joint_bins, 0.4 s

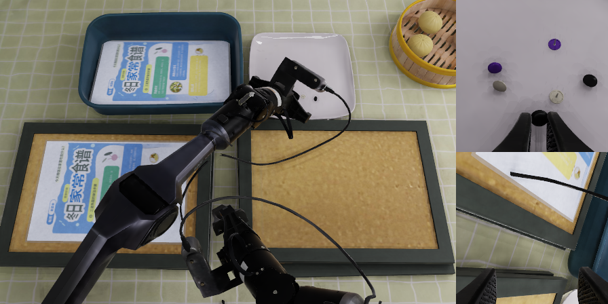R joints 75 86 -41 -72 35 12, 203 3 124, 65 38 -66, 57 34 75, 50. L joints -41 151 -137 1 34 -1, 519 -133 35, 54 -45 -71, -64 -77 0, 9. Camera 3 -7 866, 41 1 -91, 2 -100 0

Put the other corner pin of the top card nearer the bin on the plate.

128 128 128 128 128 128 130 128 134 121 128 129 128 0
